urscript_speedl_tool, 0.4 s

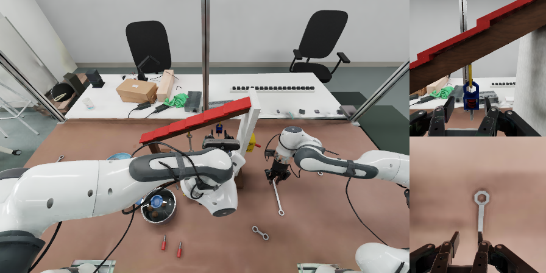R 392 870 364, -3 95 -32, 100 2 -2, 31. L 61 545 461, 2 15 99, 100 0 -2, 52. Camera 930, 0 78 63, 100 0 0

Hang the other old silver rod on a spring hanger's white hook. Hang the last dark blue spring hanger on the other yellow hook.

speedl(in_tool([-0.118, -0.082, -0.044, 0.00, 0.36, 0.02]), a=5) # right
rq_move(160) # right
speedl(in_tool([-0.009, -0.023, -0.089, 0.05, -0.04, 0.05]), a=5) # left
rq_move(100) # left
